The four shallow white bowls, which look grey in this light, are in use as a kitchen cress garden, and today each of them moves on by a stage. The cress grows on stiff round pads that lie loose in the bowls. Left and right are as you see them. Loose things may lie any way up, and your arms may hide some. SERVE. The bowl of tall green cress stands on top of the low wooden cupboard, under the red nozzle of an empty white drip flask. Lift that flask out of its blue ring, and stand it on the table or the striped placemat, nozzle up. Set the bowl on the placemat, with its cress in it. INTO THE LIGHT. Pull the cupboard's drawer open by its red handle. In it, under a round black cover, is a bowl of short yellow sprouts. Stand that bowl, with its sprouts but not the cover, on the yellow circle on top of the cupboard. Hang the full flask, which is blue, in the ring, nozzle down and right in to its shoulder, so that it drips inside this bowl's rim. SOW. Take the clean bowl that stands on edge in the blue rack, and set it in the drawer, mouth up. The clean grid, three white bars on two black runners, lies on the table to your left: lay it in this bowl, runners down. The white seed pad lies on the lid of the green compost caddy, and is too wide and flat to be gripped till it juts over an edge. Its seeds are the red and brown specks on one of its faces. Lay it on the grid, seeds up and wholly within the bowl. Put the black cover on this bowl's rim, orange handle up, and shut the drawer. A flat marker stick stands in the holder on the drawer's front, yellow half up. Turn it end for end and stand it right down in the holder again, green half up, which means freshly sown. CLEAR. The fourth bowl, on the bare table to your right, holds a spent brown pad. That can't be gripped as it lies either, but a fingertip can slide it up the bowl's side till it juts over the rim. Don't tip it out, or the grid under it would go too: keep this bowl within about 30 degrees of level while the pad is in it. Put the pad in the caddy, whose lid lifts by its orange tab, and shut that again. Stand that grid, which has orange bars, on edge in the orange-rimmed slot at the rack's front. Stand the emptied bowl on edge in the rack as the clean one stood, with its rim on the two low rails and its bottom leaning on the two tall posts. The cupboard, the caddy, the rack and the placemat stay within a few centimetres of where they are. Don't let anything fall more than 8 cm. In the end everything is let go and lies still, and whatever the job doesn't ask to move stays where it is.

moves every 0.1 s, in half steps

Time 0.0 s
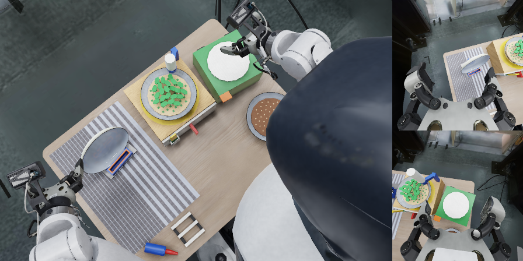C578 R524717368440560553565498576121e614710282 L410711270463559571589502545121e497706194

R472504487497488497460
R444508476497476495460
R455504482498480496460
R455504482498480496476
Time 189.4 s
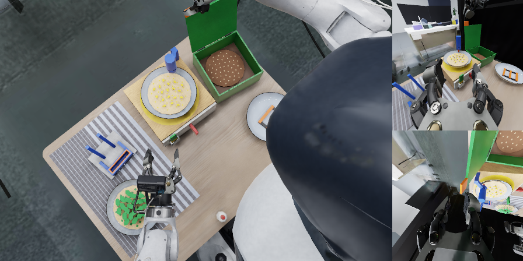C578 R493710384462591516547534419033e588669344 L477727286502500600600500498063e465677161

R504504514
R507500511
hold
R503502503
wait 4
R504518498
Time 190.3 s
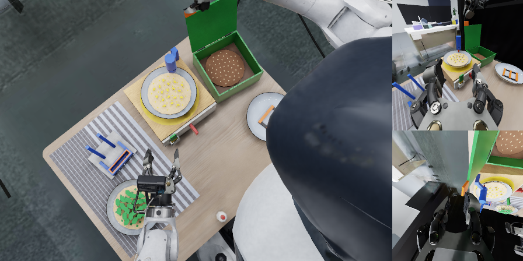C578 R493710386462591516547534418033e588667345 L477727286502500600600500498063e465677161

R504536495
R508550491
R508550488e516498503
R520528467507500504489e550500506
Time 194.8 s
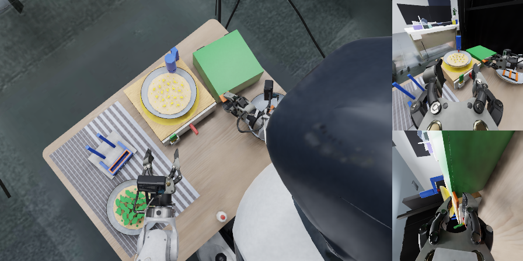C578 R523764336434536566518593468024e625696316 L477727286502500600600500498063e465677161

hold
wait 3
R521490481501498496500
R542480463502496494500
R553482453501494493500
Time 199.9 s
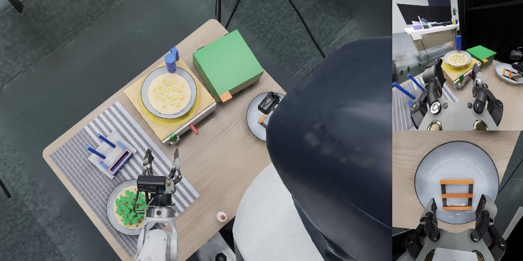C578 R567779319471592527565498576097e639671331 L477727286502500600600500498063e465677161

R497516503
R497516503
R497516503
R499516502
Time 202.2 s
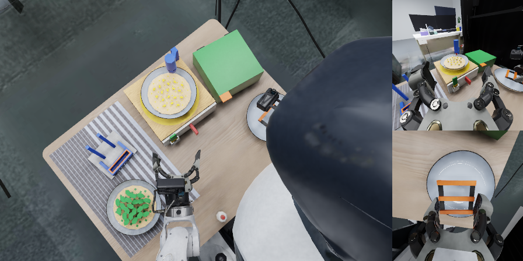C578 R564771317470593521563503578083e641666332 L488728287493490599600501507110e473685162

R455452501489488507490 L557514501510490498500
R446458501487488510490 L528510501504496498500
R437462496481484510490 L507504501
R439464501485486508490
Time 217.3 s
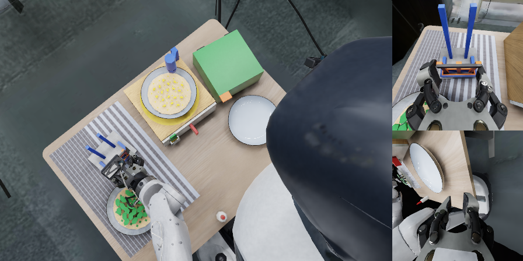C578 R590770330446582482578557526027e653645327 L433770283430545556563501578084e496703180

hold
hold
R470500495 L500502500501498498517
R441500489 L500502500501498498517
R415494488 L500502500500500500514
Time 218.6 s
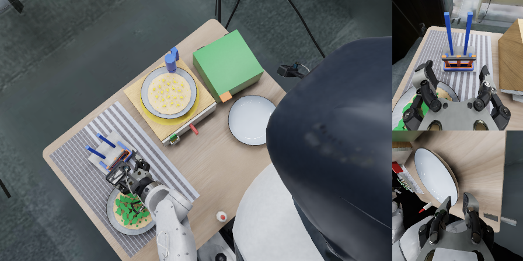C578 R570777325446582482578557526027e647658330 L438764279430545555562501578099e497701173

R488518495 L508492494
R490514497 L507492495
R491512498 L507494495
R493510499 L507494495e515500495
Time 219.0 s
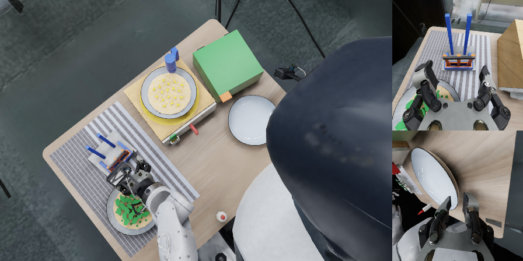C578 R568780324446582481578557526027e645661331 L439763278430545555563501578099e498700172

R497506500500500500473 L508494494e516500493
R499502502500500500473 L511492493
R502500501500500500485 L508492494
L504494498
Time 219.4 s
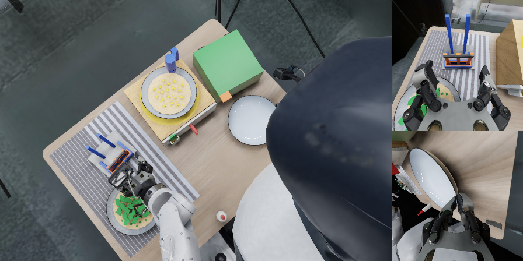C578 R568780324446582481578557526004e645661331 L441762277430545555562501578099e500700171

hold
hold
hold
R500474487 L523490498500508494460
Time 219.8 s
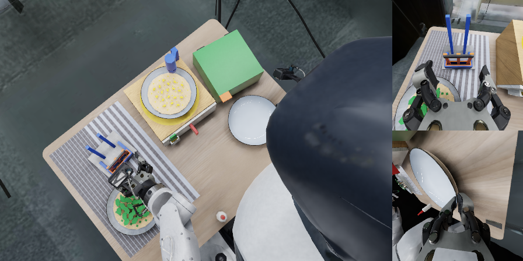C578 R568780324447582481578557526004e645660331 L441761277431546556563500578093e500699170

R499446473 L545482496499518489460
R496428465 L556478493499522486460
R496452483 L534488494499514492463
R479458485509502508498 L541484495499516492475
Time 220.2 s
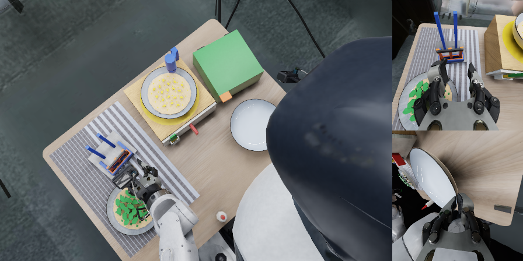C578 R568770319446582482578557526004e649654330 L450758276442551563572496569039e497695163

R464452480517502511498 L561478494499524486488
R466454469511498512498 L553480493499520489500
R461470472515498513498 L551480493498520487500
R446480480523500517498 L565476495497526485500
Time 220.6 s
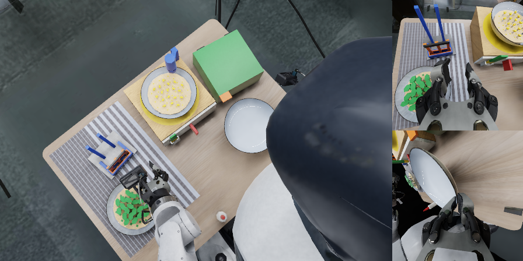C578 R561763316440579493574559533004e650653329 L461754275458557571581489557033e493690156

R448482474515500516498 L549476495499520489500
R445486472515500516498 L551478493499520489500
R439488477524500518498 L562474492497526485500
R447486473515498516498 L548480493499520489500
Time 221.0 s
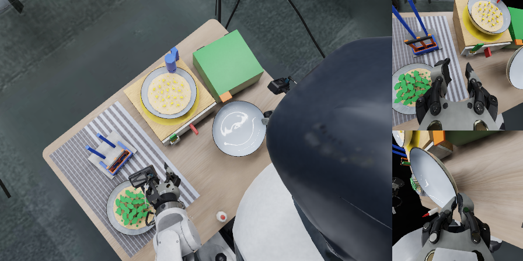C578 R551761312432573505567561542004e647660329 L473749274475561576588481544033e489684151

R444486470515498516498 L545480494499518489500e495482485
R434484478526500519498 L559476492497522485500e493480484
R449486477515498516498 L538480496501516490500
R455490475512498513498 L531484498501514493500
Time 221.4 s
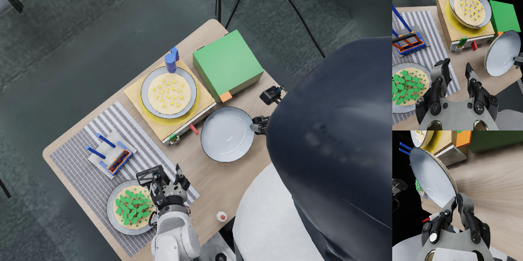C578 R541759309425565513561560551004e643668329 L482745273490562577591474532033e487681149

R452490485520500514498e483548483 L535488496499514492500
R447486479518500516498e482552482 L535484496499514492500
R468492486509500511498 L520492496498508496500
R472492489508500509498 L513494498500504497500
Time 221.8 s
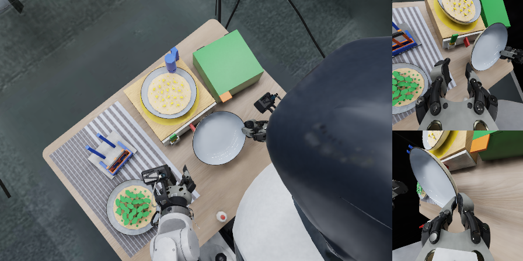C578 R535758306421558519557559557004e640675327 L487743273498563577592471526033e485679148

R473490495511500509498 L514494499500504497500
R471490491508500509498 L514494499500506497500
R475492492506500508498 L511496499500506497500
R478492495508500506498 L508496499
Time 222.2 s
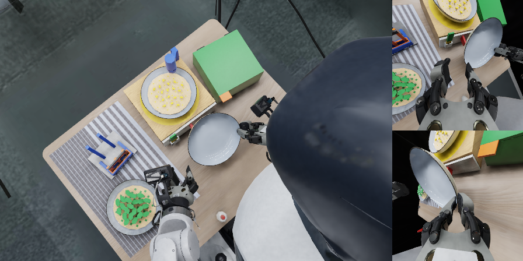C578 R531757305418553523555558560004e638679325 L489743272502563577592469523033e484678148

R481492494506500505498 L507494501500502497500
R481492494505500507498 L508494499
R481490494506500508498 L507496501501504498500
R484492497506500505498 L506498500
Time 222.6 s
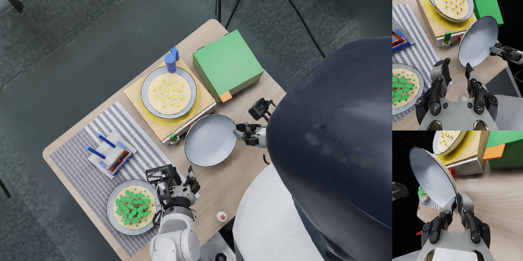C578 R528757304417550525553557563004e636682324 L491742272505563577592467521033e484678148

R488494498
R493494499
R494492500
R496492502
R494492500
R494492500
R494492500
R494492500
R494492500
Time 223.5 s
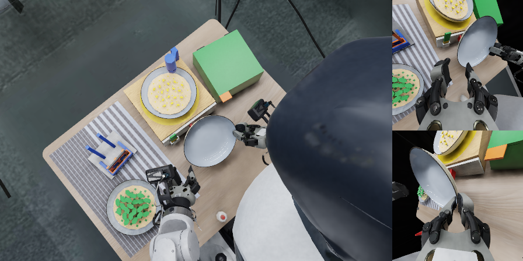C578 R527757304417549525553556564004e636683324 L491742272505563577592467521033e484678148

R494494500
R496496502
R499496502
R499496502
R497498503
R497498503
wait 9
L503516518
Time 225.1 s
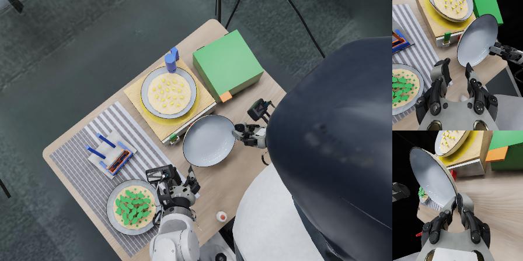C578 R527756304416548525552557564004e636683324 L491742273505563577592467521033e484678148

L504528535
L506528539498502499500
L504522532
L501516527
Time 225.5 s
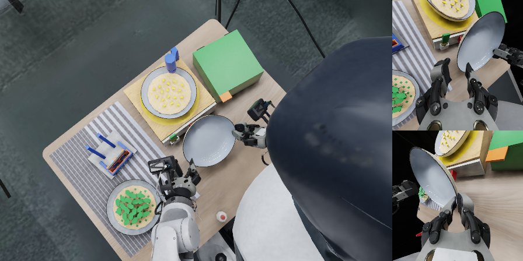C578 R527756304416548525552557564004e636683324 L492747278506564577592467521033e485685153

L502514523
L503512518
L503510515
L502508513
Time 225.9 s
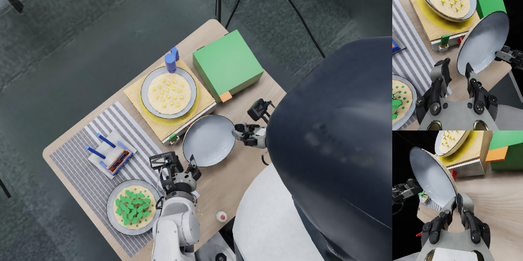C578 R527756304416548525552557564004e636683324 L492750282506564577592467521033e486688157

L501506514
L502508513
L502508513
L501504508500500500467
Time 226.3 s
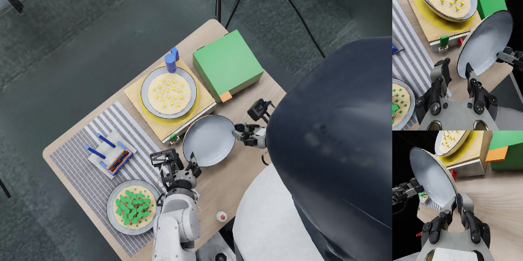C578 R527756304416548525552557564004e636683324 L492752283506564577592467521033e487690159

L500498506502500501467
L500498503502500501480
hold
hold
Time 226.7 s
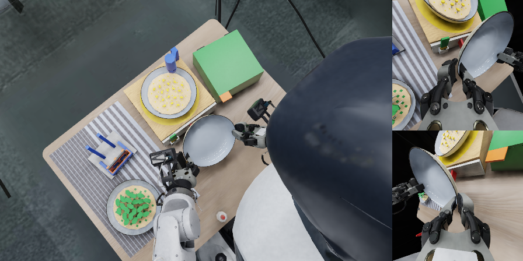C578 R527756304416548525552557564004e636683324 L492752284505564577592468521003e487690159

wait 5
R501500498499500502530
R501500498499500502530
R503502500500500500522
R504506501500500497505 L497498500
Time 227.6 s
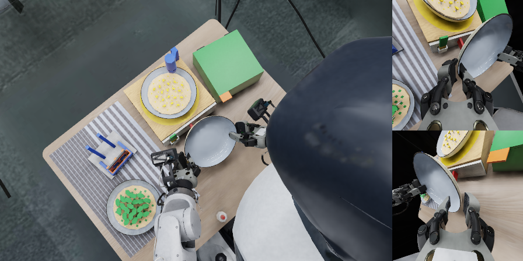C578 R526755303415547525551558564031e636682324 L493752284506564577592467520003e487690159

R504506501 L496498502
R504506501 L496498502
R506506502 L497498503
R531492495 L499496502
R556476487 L497496500
R551486486 L497498500
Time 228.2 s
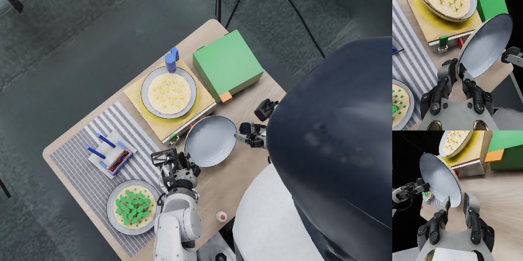C578 R531752302415547525551558563032e639679325 L493752284506564577592467520003e487690159

R532498493 L474478499496502507498
R521498497 L451458495495504515498
R520498496 L436440498497506519498
R517502496 L459460499500504513498
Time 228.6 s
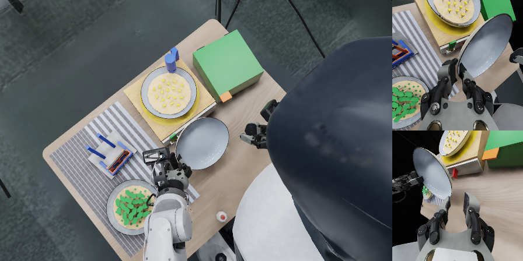C578 R534750301415547525551558563032e641677325 L485746282503567574595476518003e481686158

R515502497 L457460501498504514498
R515500497 L449456496496506517498
R517500496 L434442497496506520498
R514502496 L457460498500502513498
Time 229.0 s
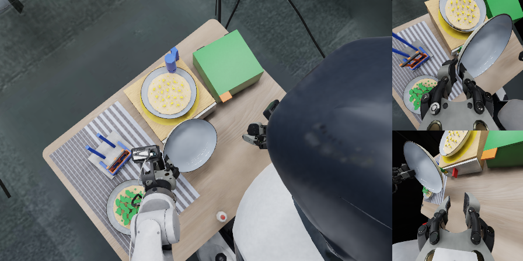C578 R536749301416547525551558563032e642676325 L476739281498570572598486515003e475682157

R513502498 L456462502500502516498
R513500498 L446460499497504519498
R514500496 L430450498498506524498
R514502496 L455464501500504516498
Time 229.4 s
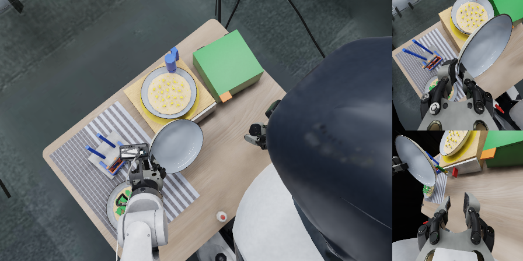C578 R537749300416547525551558563032e643675325 L467733280493571570599497513003e470678157

R513502498 L453470502500504516498e487490502
R513502498 L441468502497504521498e485488503
R513502498 L421462503498502527498
R511502496 L421466503499504528498
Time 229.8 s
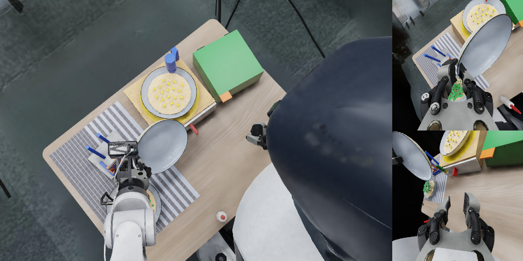C578 R538748300416547525551558563032e643674325 L455727280485570569599513509003e466675157

R511502496 L419472502501504530498
R511502496 L426474503501504527498
R511504499 L427478506501504527498
R510504498 L421480509501502530498
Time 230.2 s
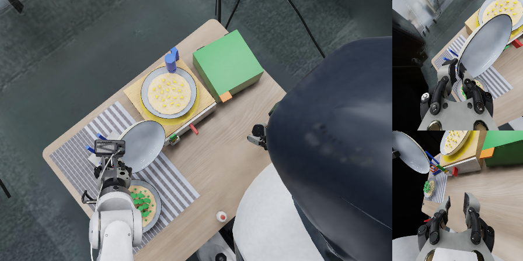C578 R539748300416547525551558563032e644673325 L441723280474567570595532505003e463671158

R508504499 L428484507501502527498
R507504498 L431484507502504525498
R508504499 L430484506504502527498
R507504498 L434484504502502525498
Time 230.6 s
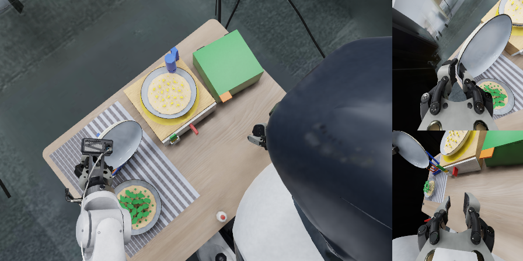C578 R540747300416547525551558563032e644673325 L429721281465561571589546503003e461670159

R507506498 L461490503501500514498
R506504500 L465490504500500513498e500506506
R506504500 L464488506501502514498
R506504500 L462486504504500514498
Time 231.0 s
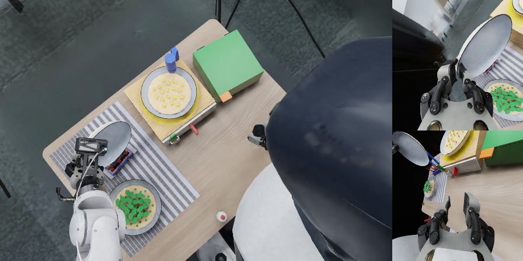C578 R540747300416547525551558563032e644673325 L422720282460557572583556501003e460670160

R506506500 L468486504504500511498
R506506500 L473490504501500508498
R506504500 L476490503501500508498
R506504500 L479490503502500507498
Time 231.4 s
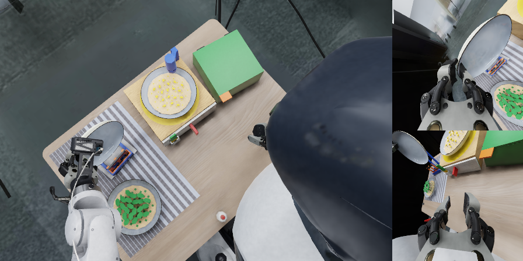C578 R540747300416547525551558563032e644673325 L418720282458555572580560501003e460670160

R506506500 L480490502502500507498
R504504498 L479490503501500508498
R504504498 L482490503502500507498
R504504498 L487490502
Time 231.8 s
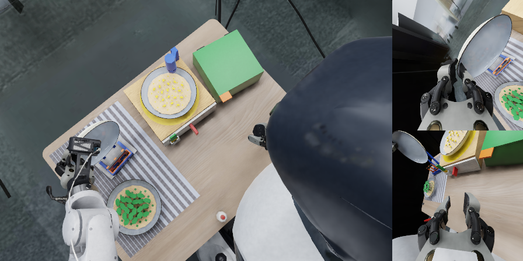C578 R540747300416547525551558563032e644673325 L415719283457554573578563500003e459670161

R504504498 L492492501
R504504498 L492492501
R503504500 L492492501
L492492501
L493492502
L493492502
L494492500
L494492500
L494492500
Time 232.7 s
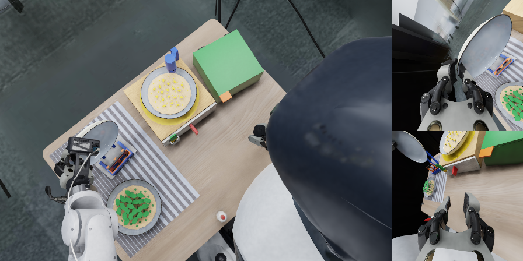C578 R540748300416548525552558563032e644673325 L415719283456553573578563501002e459670161

L496494502
L497494500
L497494500
L497494500
L497494503
L497494503
L499496502
hold
L499496502
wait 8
L504512501
L510524501498498499498
L513554498
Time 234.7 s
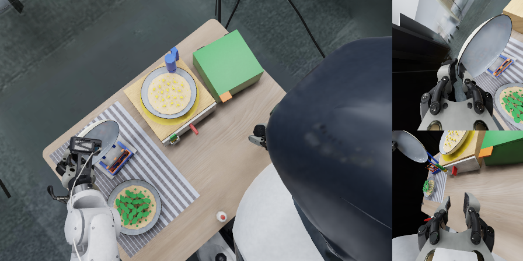C578 R540748300416548525552558563032e644673325 L416721283456552573577563502003e460672161

L508570494500500500498
L508566491
L509560489
L506550492
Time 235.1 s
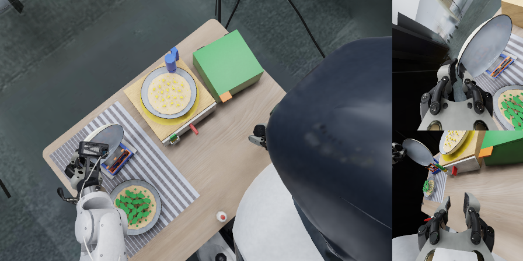C578 R540748300416548525552558563032e644673325 L417731282455552573577564502003e462676162

L506548492
L505540494
L505534494
L501526496497498497498
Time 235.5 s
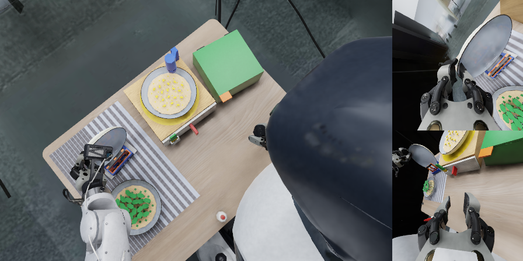C578 R540748300416548525552558563032e644673325 L417738282456552573577564502003e464678163

L498522499495498496498
L497518500495500496498
L497518500494500495498
L497520500495500493498
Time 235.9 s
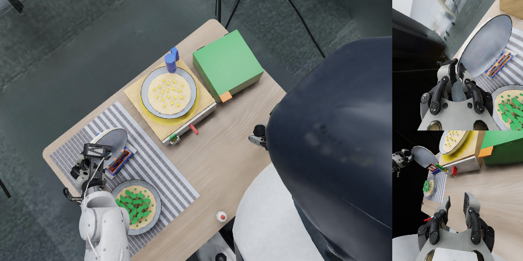C578 R540748300416548525552558563032e644673325 L417741282457556571579561500003e464679165

L497518503497500495498
L500512500
L501506498
L503508497
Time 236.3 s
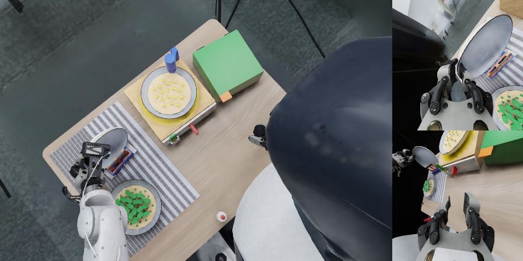C578 R540748300416548525552558563032e644673325 L416742282458557571580560500003e464680166

L503508497
L503506497
L503506497
L503508497
L503508497
L503506497
L503506497
L503508497
L503508497
L503506497
L503506497
L503508497
L503508497
L503506497
L503506497
L503508497
L503508497
L503506497
L503506497
L503508497
L503508497
L503506497
L503510497
L503516497
L503514497498500499522
L505514497497500497522
L507512495497500497517
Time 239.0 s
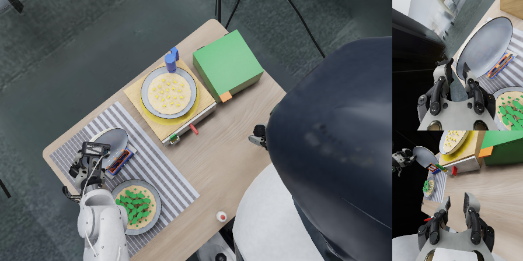C578 R540748300416548525552558563032e644673325 L416743283458556571580560500021e464680166

L505512494
L504512493
L504512493
L505512494
L519492469496500499507
L534470445496500499507
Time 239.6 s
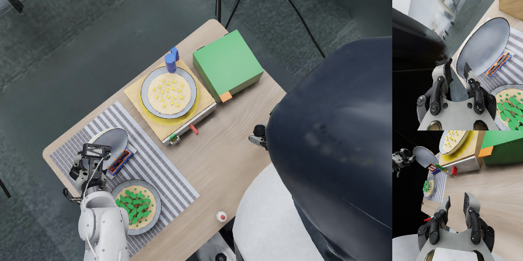C578 R540748300416548525552558563032e644673325 L418740280457556571580560501026e464677163

L540462432496502499505
L543464431
L529486454
L517504480
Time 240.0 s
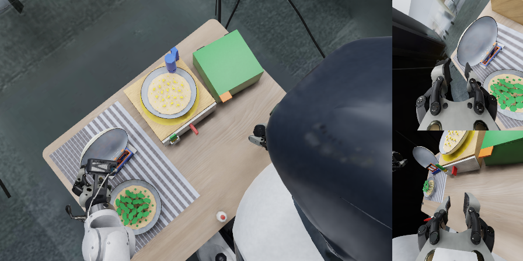C578 R540748300416548525552558563032e644673325 L423733271458557571580560499029e462666154

L505512491
L502510494
L502510494
L502510494
L502510494
L502510494
L502510494
L502508494
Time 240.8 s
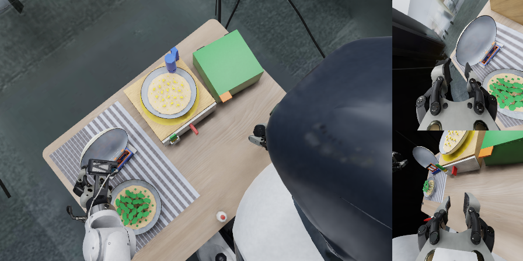C578 R540748300416548525552558563032e644673325 L424733270458557571580560499029e462666154

L501506496
L501504496
L501504496
L500504497
hold
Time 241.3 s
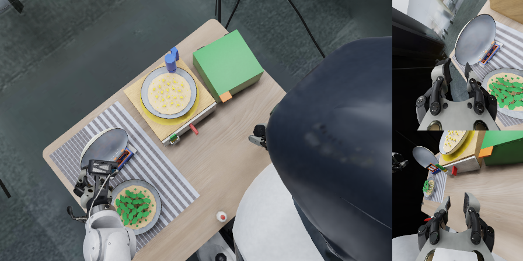C578 R540748300416548525552558563032e644673325 L424734270458558570580560499029e463666154

hold
hold
hold
hold
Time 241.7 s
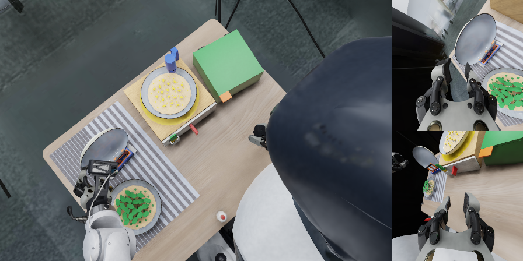C578 R540748300416548525552558563032e644673325 L424734270458558570580560499029e463666154

hold
hold
hold
hold
